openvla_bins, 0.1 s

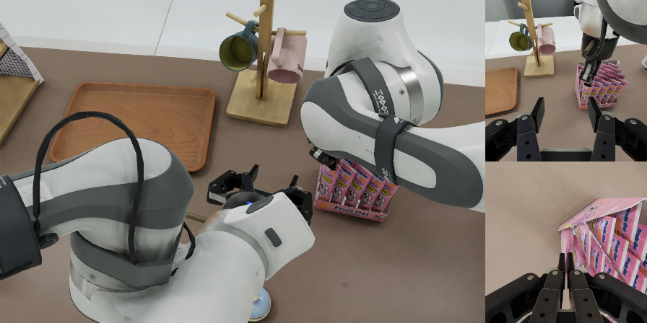R 171 2 836, 1 58 82, 75 -55 38, 5. L 47 24 644, 30 -39 87, 94 26 -21, 58. Camera 851, -1 -57 -82

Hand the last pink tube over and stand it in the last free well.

128 129 129 128 128 128 0 128 128 128 128 128 128 170
